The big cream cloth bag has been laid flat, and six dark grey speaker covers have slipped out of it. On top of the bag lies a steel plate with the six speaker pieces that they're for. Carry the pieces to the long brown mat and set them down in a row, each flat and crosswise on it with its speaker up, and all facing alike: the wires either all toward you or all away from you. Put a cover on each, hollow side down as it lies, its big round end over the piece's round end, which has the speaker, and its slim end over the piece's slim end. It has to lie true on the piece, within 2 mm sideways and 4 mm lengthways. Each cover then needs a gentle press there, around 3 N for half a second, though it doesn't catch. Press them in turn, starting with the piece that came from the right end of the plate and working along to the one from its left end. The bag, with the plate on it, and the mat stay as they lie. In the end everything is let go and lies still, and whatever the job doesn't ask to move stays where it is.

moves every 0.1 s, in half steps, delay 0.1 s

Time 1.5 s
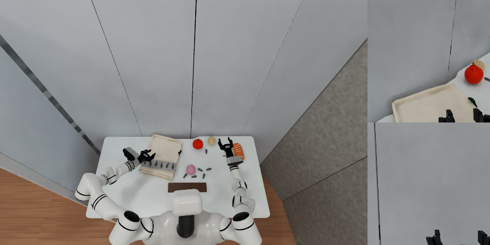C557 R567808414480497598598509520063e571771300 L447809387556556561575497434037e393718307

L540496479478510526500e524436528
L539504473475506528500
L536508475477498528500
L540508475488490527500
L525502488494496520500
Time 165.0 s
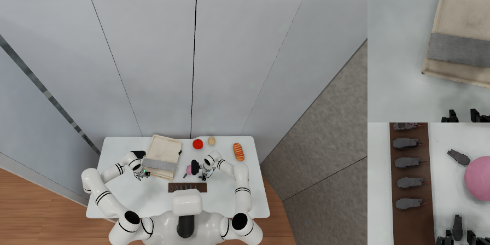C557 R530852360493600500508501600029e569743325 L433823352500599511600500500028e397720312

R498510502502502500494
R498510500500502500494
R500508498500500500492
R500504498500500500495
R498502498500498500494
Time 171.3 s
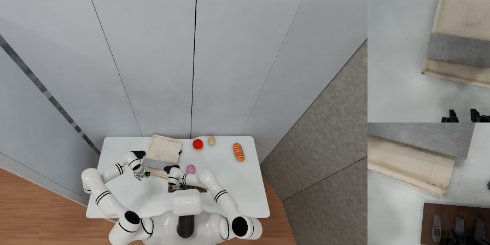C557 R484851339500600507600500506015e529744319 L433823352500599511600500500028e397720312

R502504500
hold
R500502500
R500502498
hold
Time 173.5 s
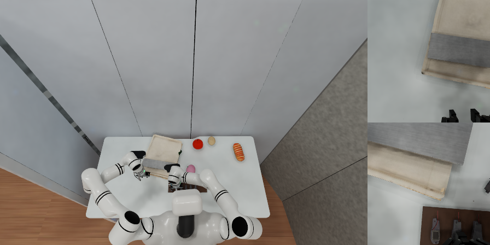C557 R484850341499600507600500506000e530743320 L433823352500599511600500500028e397720312

R500508504
R498508500
R498506498
R498504496
hold
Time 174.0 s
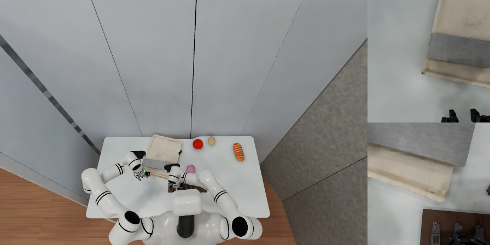C557 R484851341499600507600500506000e529744319 L433823352500599511600500500028e397720312

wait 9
R500498500 L500500500499452494500
R500496500 L500500500499406490500
R500484500 L498502496499396488500
R502472502 L500502496499398488500
R519456510502502500528 L498504496499398490500
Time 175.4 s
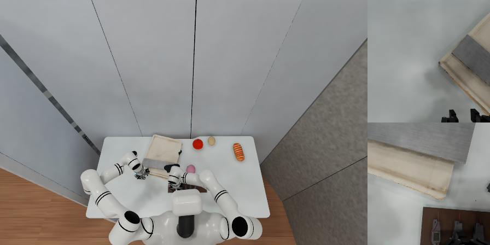C557 R484849340499600507600501506000e532742321 L433823353500599511572492569028e396722311

R539446514502502500528 L500504498499396490500e500502500
R562458522502502498521 L500502496499410490500e500498500
R574474525502502498505 L502498502501424492500
R574482521 L500498504501432494500
R572480521 L518504502498458496500
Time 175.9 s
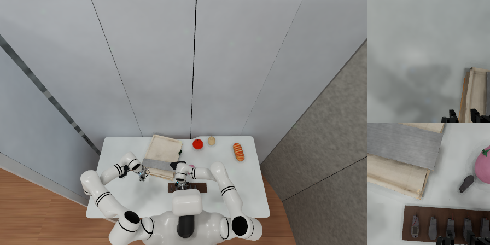C557 R497841342499600507600501505027e545736327 L433823353500599510496490599028e397723311

R574480521504502498500 L536506503498480496500
R574482521 L546506506500488496500
R573482519502502500500 L551506509498484498500
R575480519 L561508509498480496500
R573482519502504498500e573496492 L565506510498480496500
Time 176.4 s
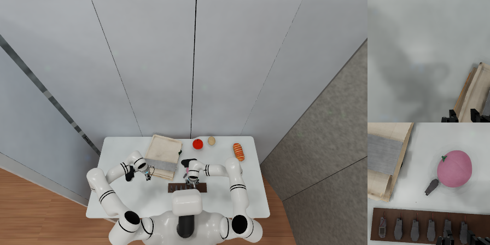C557 R514836344499600507600501504028e562732330 L444825355501600509476491597028e403727316

R573482519e571500488 L562508508498480496500
R575482515 L565508510498480496500
R577482517502504500500 L564508508498480496500
R573482519 L566506508498480496500
R575482517 L566506508498480496500
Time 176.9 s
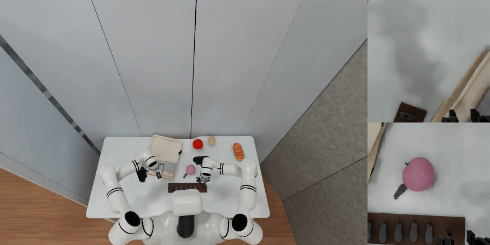C557 R531832347499600508600501503028e579729327 L459827357502600508456494589028e413732322

R573480515 L563506510500482496500
R573480515504504498500 L564506508500480496500
R573480517 L566508508501478494500
R573482517 L566508508501480494500
R573482517e551488466 L564506508500480496500e553502515
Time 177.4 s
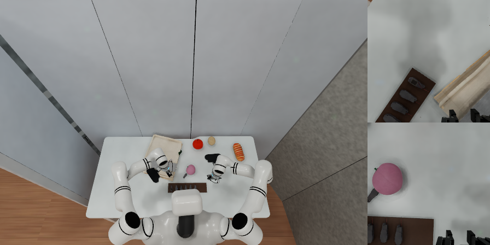C557 R548828349499600509600501502028e592724321 L474829359504600509438496578028e425735326

R575480515502504500500e550488462 L568506508500480496500e555500515
R575482511500506498500 L566506508500482496500
R567484510 L564506506500480496500
R553486513 L560506507501482494500
R543488510 L554504505500486496500
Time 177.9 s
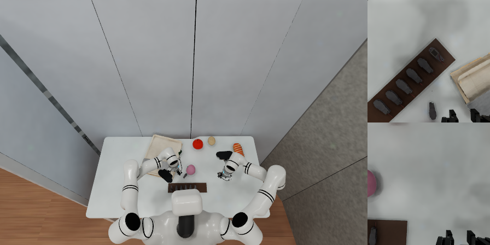C557 R564825351499600509600501501028e601720314 L489830362506599510423498564028e438736328

R535490509 L540504504500488498500
R521494508 L536502501500490498500
R511496507 L528504502500492498500
R503496506 L524502502502494498500
R503496506 L518502502502494498500
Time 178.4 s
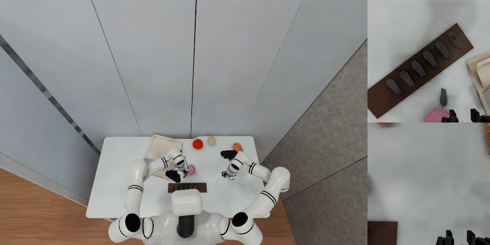C557 R568824352499600509600500500028e604719312 L496831363507599511417499556028e445737328

R503496506 L518502502500496498500
R503496506 L518502502500496498500
R504498504 L520500500500496498500
L514500499
L508500501
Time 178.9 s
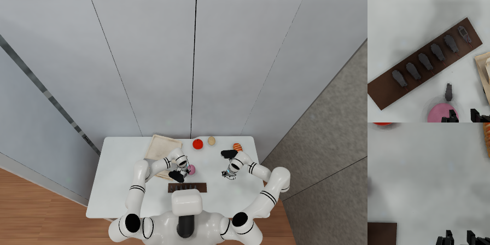C557 R568824352500600510600500500028e604719312 L499831363507599512415500553028e448737328

L504500500
hold
hold
hold
hold
hold
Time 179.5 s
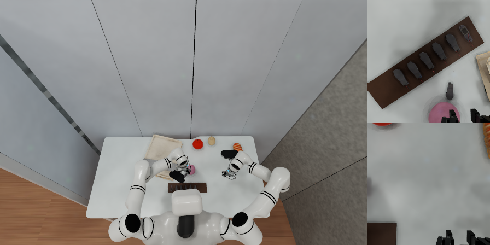C557 R568824352500600510600500500028e604719312 L500831364507599512415500553028e449738328

hold
L500516498
L498532496
L495554491500498502500
L495560491
L499548490
L499540492
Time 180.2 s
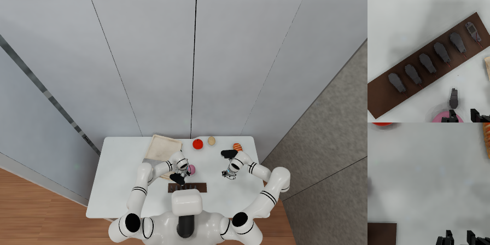C557 R568824352500600510600500500028e604719312 L500842363507599512415500552028e451743325

L497536494
L497534494
L498528496
L498522496
L498518496e506498501
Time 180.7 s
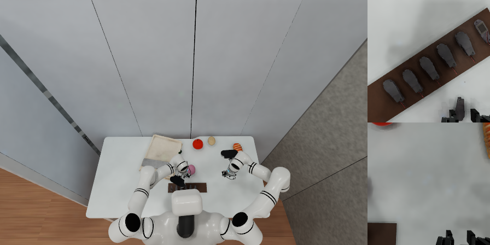C557 R568824352500600510600500500028e604719312 L500849362507599512415500552028e454746323

L496512498e504494502
L502506502
L498508504
L498510500500498500494
L500508498500498500494
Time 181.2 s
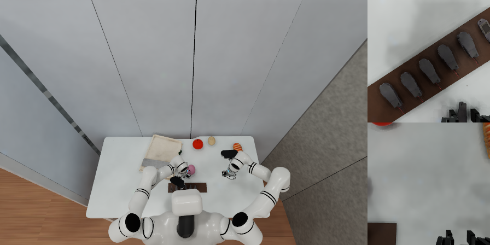C557 R568824352500600510600500500028e604719312 L499852362507599512414500552026e456746323

L498506498500500500492
L498506498498500500495
L496506500498500500494
hold
L502500498500500500483
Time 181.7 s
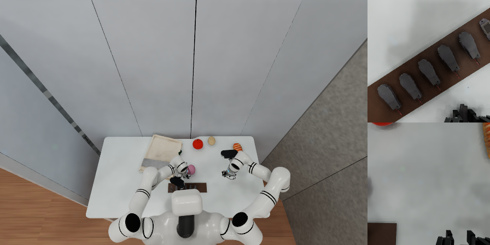C557 R568824352500600510600500500028e604719312 L499853362507599512414500552016e456746322

L500500500500500500485
L500500500500500500487
L500502500500500500487e501490506
L500502500500500500487e501490506
hold
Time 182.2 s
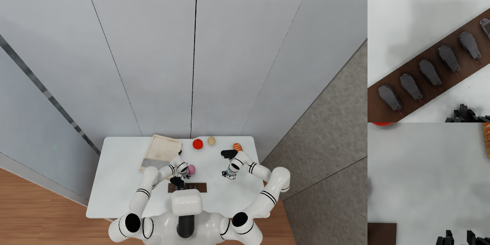C557 R568824352500600510600500500028e604719312 L499853362507599512415500552015e456746323

hold
hold
L496492498500502500490
L495484493
L482486496502516500490
L474492500502530500490
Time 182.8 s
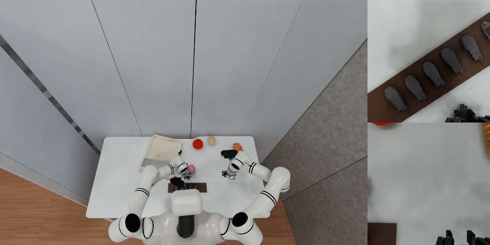C557 R568824352500600510600500500028e604719312 L500851360509599511418501558015e453744324

L470496501500532502490
L474498500500532502490
L476498496500532500490
L476500498500530500490
L474500500500530500490
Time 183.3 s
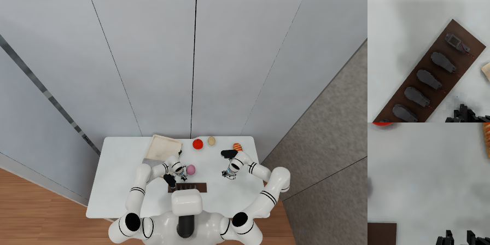C557 R568824352500600510600500500028e604719312 L495851359511599508439500579015e447743325

L478500496500530500490
L482500498500516500490
L486504501500510500490
L488508499500514500490
L486512499500516500490
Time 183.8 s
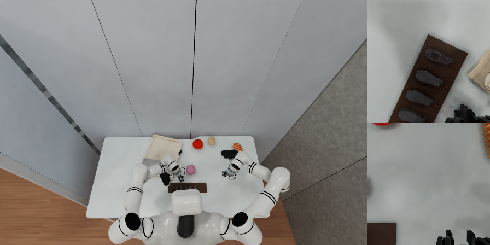C557 R568824352500600510600500500028e604719312 L491851358513599506458500591015e443744325

L488510499500510500490
L494508499
L498506500
L498504498
L498504498
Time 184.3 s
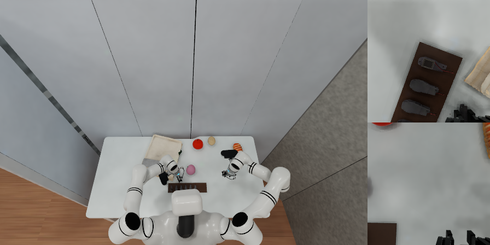C557 R568824352500600510600500500028e604719312 L490853358513599505462500593015e442744325

L498504498
Le504494504
Le504492504
L500498504
L498498504
hold
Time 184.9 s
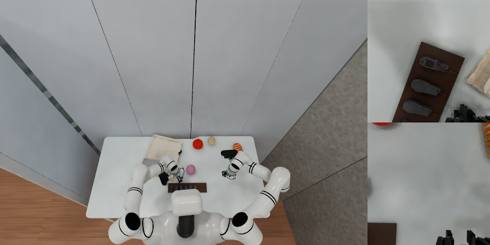C557 R568824352500600510600500500028e604719312 L490853358513599505462500592015e442744325

hold
hold
hold
hold
hold
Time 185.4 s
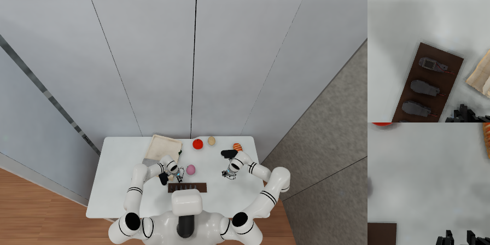C557 R568824352500600510600500500028e604719312 L490853358513599505462500592015e442743325

L500500500500500500514
L500500500500500500508
L500500500500500500505
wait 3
L500496500
L500490500
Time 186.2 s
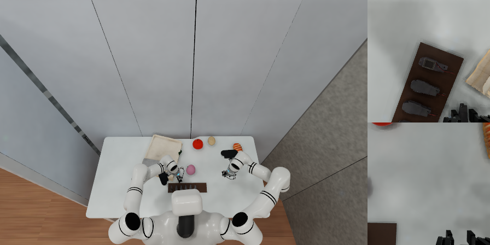C557 R568824352500600510600500500028e604719312 L490853358513599505462500592023e442743326

L498484500
L498480502
L511474509499500506506
L527470514497500508506
L537476509497502506500
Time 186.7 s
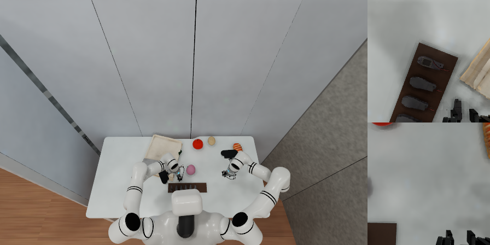C557 R568824352500600510600500500028e604719312 L492847360510599505461499592027e444740327

L526490500
L518494498
L516496499498500502500
L516496501
L518496500498502502500
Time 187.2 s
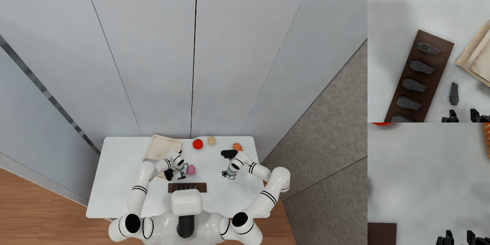C557 R568824353500600510600500500028e604719312 L496845361507600504461499592028e452739327

L512496497
L509498495
L505500494
L503502494
L503502494
L502502496e510498499
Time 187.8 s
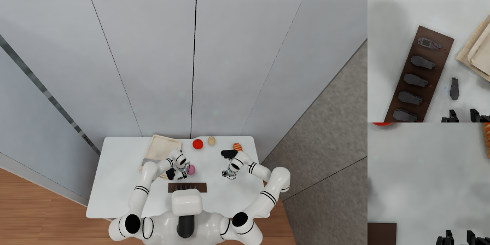C557 R568824353500600510600500500028e604719312 L497844361507600503462499592028e455738327

Le510498499
L502498502
hold
hold
hold
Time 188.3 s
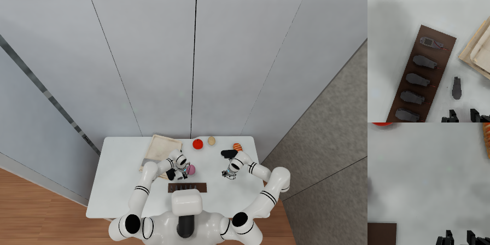C557 R568824353500600510600500500028e604719312 L498844361507600503462500593028e456738327

hold
hold
hold
L492508497500498502500
L486514495
